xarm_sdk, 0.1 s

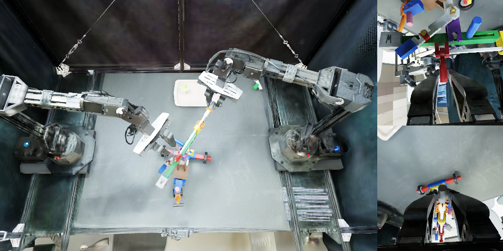R 103 -109 222, -17 14 -98, -55 -83 -3, 14. L -86 21 253, -36 -62 -70, 83 -56 7, 12. Camera -319 -5 974, 41 -2 -91, -2 -100 2
right.set_servo_cartesian([102.6, -109.3, 221.9, -178.4, 12.5, -33.1])
right.set_gripper_position(192)
left.set_servo_cartesian([-86.1, 21.4, 252.6, 174.6, 45.2, 52.3])
left.set_gripper_position(163)

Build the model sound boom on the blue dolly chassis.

right.set_servo_cartesian([95.9, -105.0, 221.9, -178.4, 12.5, -33.1])
right.set_gripper_position(0)
left.set_servo_cartesian([-86.1, 21.4, 252.8, 174.6, 45.3, 52.3])
left.set_gripper_position(0)
